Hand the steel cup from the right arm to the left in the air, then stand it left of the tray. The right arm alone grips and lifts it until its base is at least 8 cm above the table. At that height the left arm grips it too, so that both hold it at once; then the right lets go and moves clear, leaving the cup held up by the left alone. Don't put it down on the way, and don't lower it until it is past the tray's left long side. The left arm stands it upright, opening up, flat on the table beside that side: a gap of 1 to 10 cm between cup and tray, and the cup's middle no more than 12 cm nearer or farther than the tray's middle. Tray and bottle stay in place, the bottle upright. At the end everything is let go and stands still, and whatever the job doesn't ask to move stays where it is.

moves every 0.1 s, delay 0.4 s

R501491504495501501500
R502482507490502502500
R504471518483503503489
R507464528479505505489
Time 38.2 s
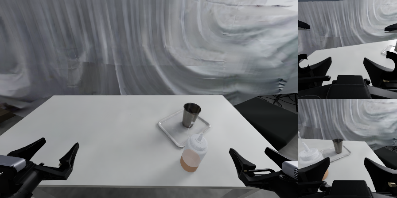C536 R576578292500525597600497501100 L430575297505513599599515493100

R509468542477505506484
R511474552476505507489
R508486562476501507484
R505495567477500508488
R497508569478496508483
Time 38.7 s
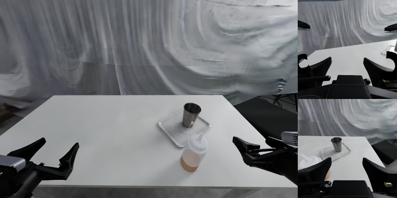C536 R577569298502544590600500498087 L430575297505513599599515493100

R489516568480493508488
R482523560482491507484
R476525551485490507488
R475523539489490505494
R476520530491491504500
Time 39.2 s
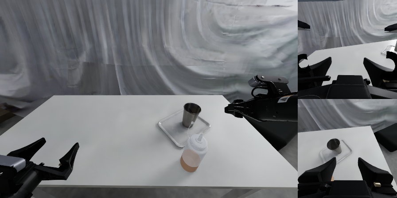C536 R578566324496572569599510496060 L430575297505513599599515493100

R485512518495494502500
R492504509498497501500
R497500503
R498499502
R498499502
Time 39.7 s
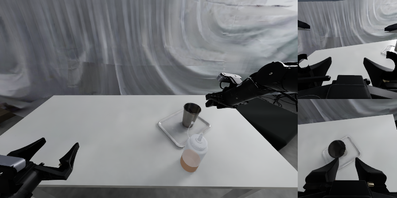C536 R570576342483584552598518504046 L430575297505513599599515493100

R498499502
R498499501
hold
hold
hold
hold
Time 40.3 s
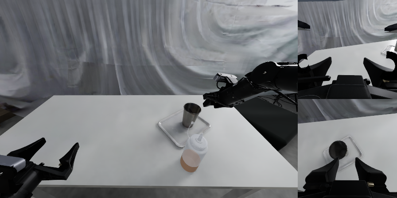C536 R569577344482584551598518505046 L430575297505513599599515493100

R497511509
R493522519
R492530525
R493532527
R495527525
R496523522
R497516518
R498512515
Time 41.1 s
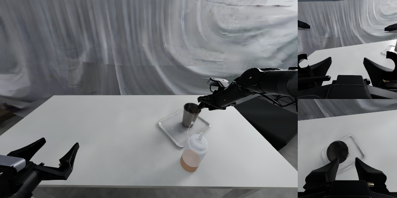C536 R566585348481585548598519506046 L430575297505513599599515493100

R499505511503501500460
R500500508502501500460
R501498505502501500469
R502497504502501500488
R502498503502501500493
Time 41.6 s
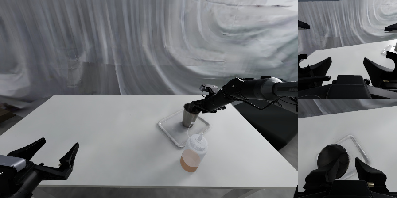C536 R564595354481585548598519506039 L430575297505513599599515493100

R502497503502501500493
R502498503502501500493
R502498502
R501498502
hold
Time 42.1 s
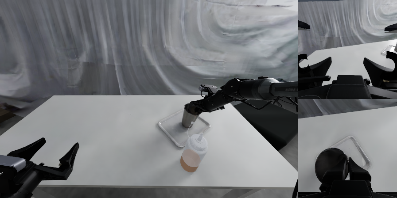C536 R564595355481585549598519506008 L430575297505513599599515493100

hold
hold
R499488500500496500493 L508487507501504500500
R497476500500493500493 L515474514503507500500
R486458499500485499493 L528457526505512499500
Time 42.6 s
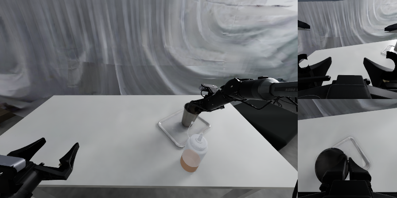C536 R564595356481584550598519506008 L430575297505513599599515493100

R478444497500480499493 L539444535508516498500
R462444492500477500493 L551447541508519497500
R448450487499476500493 L558455543507520496500
R435464483499476500493 L565471540504522496500
R429473481498477500493 L570482537501523495500
R428483480498480500493 L575497531497524494500
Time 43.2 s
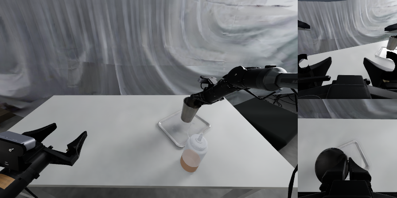C536 R561585357475584548597518518008 L436568304516514598597516482100

R428489480498482500493 L577507526494525495500
R434495481498486500493 L571516519492523495500
R440497483497488499493 L566522514490521495500
R452499487498491499493 L553523507491517497500
R462500489498493499493 L542520504492513497500
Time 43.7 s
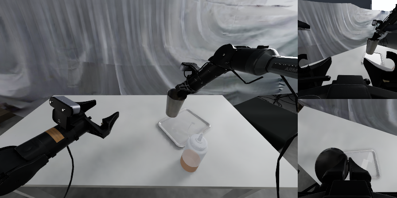C536 R533569353460583538585517550008 L465560322547514587586513451100

R478501492498496499493 L526510502495508498500
R492501495 L515501501498504497500
R500500498 L509495500500502497500
R502500499 L507494500501502497500
R502500498 L505493500501501497500
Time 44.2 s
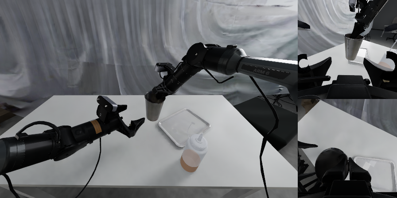C536 R510568347454583530575518563008 L486573328566526571573503431100

R502500498 L505493501501501497500
R502500498 L504495501
L503497501
L501499500
hold
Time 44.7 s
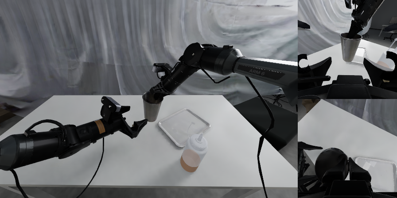C536 R509568347454584529575519564008 L488573328567527569571502430100

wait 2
L512500507502500502500
L525501514503500505500
L531504521504500506500
L529508526503499506500
L523511525502499505500
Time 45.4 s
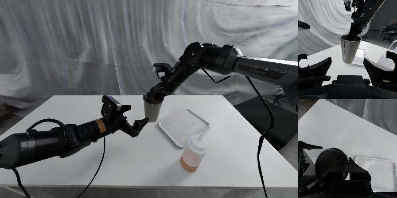C536 R509568346455584529575519564008 L490572328568525568571501429100

L520512523501499504500
L515510517500499503500
L512507513
L506504508500500502460
L502503504500500502460
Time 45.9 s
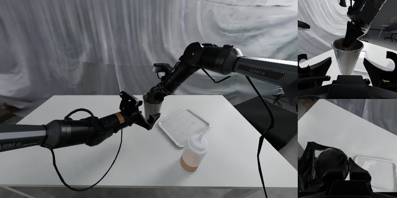C536 R509568346455584529575519564008 L502574337568525569570506429100

L499504501500500502460
L499503500500501503460
L499503500500500503460
L500503499500500503460
L499503500
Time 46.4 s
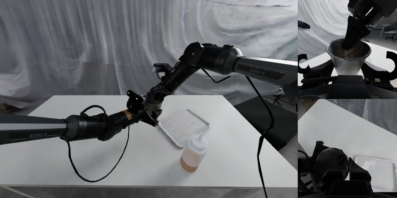C536 R509568346455584529575519564008 L505576341567525570571505430074

L499503500
L499503499
L499503499
L499503500
L499502500
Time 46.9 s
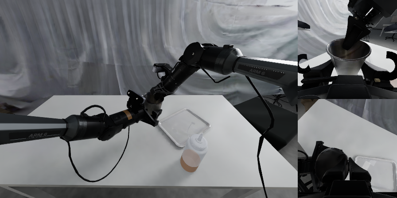C536 R509568346455584529575518564008 L506576341567525570571506430074

L499502499
L499503499
L500502499
L500502499
L499502499
hold
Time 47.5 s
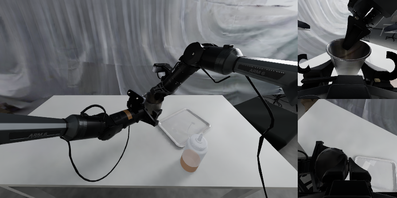C536 R509568346455584529575518564008 L506576342567526570571506430074

L500502500
R500500500500500500525
R500500500500500500525
R500500501500500500517
L502493500500500494490
L503489501500500493490
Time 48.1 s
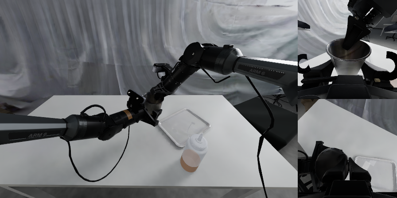C536 R509568346455584529575518564011 L505576341567526570571507430074

L503489501501500493490
L502491501501500495490
R506491495 L501494501501500497490
R513480490 L500497501
R523470479504500502500
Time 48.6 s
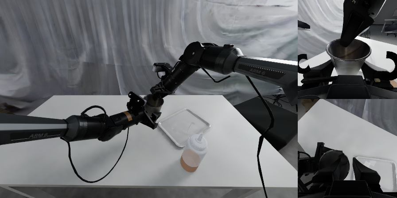C536 R509568346455584529575518564031 L505578341566529569570509429074

R532463470509500505500
R537474459513500508500
R538486455516500509500
R533497457514500508500
R529502461512500506500
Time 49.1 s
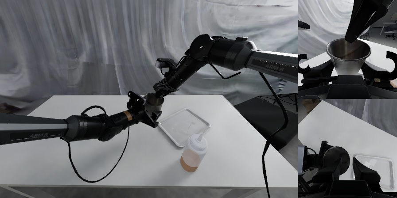C536 R513561342453583531575518564031 L506577341567527569570507429074

R524503469509500504500
R520504474507501503500
R513504486504501502500 L503499514
R507504494 L505499529499501499490
R504503500 L507499549498501498490
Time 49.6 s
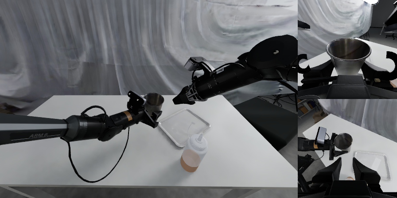C536 R526555323444570544572516567031 L506577341567527569570507429074

R504503501 L508500561497501498490
R504503501 L507502564497501499490
R503503501 L506504562496501500490
R502502501 L504517549496500500490
R501501500 L502530536497499500490
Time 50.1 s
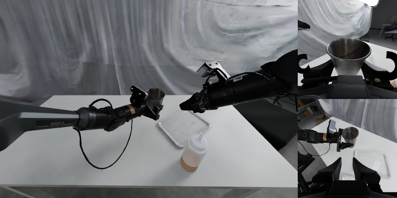C536 R530555318442567547572515568031 L508576352569525568569506428074

L500544522
L500550514499500500490
L499545509
L498540507
L497533505
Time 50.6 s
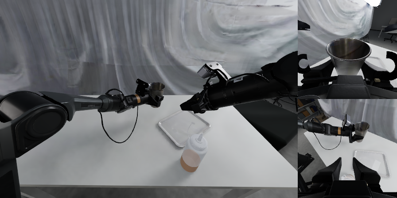C536 R530556318443567547572514567031 L511582373570526566568501427074

L497529503
L496524502
L497519501
L497512501
L497507501
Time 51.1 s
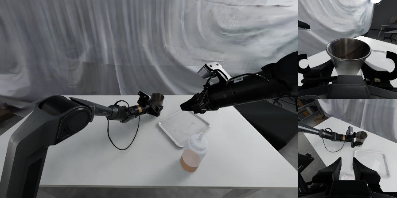C536 R530556318443567547572514567031 L512600375571526565567500426074

L497507500
L497507500
L497507500
L497506500
L497506500
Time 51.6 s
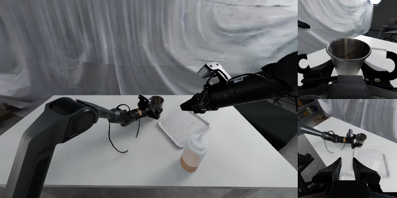C536 R530556318443567547572514567031 L512604375572525565567500426074

L498506499
L498505499
L498505499
L498505499
L499504500
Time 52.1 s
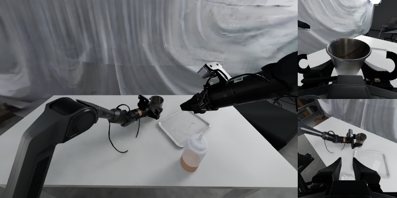C536 R530556318443567547572514567031 L512604376571524566568500427074

L499504500
L499504500
L499504500
L499504500
L499504500
L499503500
L499503500
L499503500
L499503500
L499503500
L499503500
L499502500
L499502500
hold
L500501500499500501527
L500501500499500500527
L500500500500500500522
L504488501503501496505
L506481502504501495500
L505482501504501496500
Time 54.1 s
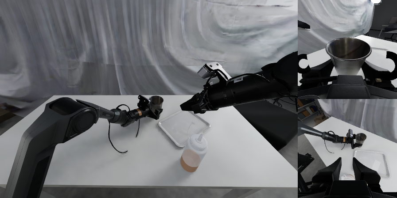C536 R530556318443567547572514567031 L511606375570527566568501427086

L504484502503501496500
L491482490503500497500
L477480478
L463481466
L455483460
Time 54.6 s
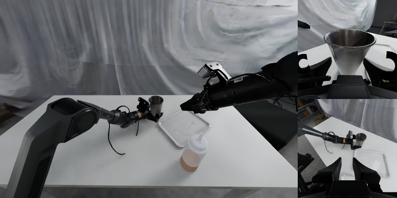C536 R530556318443567547572514567031 L510609375570530565568500427099

L459486464
L467489468
L482494479
L492499488
L498503495
